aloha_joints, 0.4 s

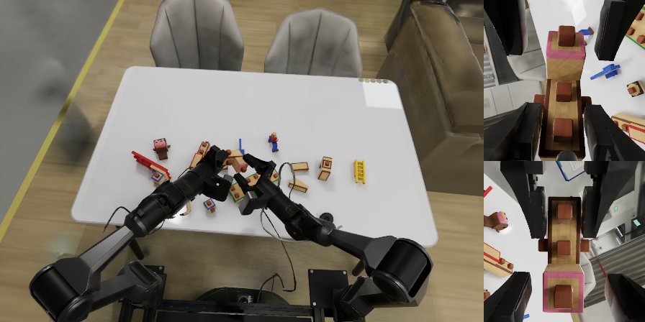R joints 49 87 -40 8 -46 -63, 297 36 241, 70 71 -3, 38 -34 86, 56. L joints -35 70 -52 18 21 71, 307 99 256, 76 -42 -49, -38 32 -87, 31. Camera -101 13 960, 51 4 -86, 7 -100 0
[-0.614, 1.229, -0.916, 0.323, 0.359, 1.236, 0.32, 0.861, 1.522, -0.701, 0.142, -0.804, -1.092, 0.58]

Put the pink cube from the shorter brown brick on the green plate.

[-0.617, 1.231, -0.916, 0.340, 0.359, 1.224, 0.00, 0.854, 1.533, -0.707, 0.118, -0.798, -1.074, 0.15]
